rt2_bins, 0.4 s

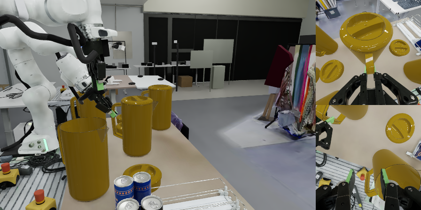R 337 -131 358, 7 2 -100, 36 -93 1, 43. L 398 28 192, 61 -18 -77, -29 -96 0, 20. Camera 352 -964 503, 24 93 -26, 97 -25 0

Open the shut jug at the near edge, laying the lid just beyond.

0 107 149 124 124 134 238 126 50 106 128 129 127 109 255
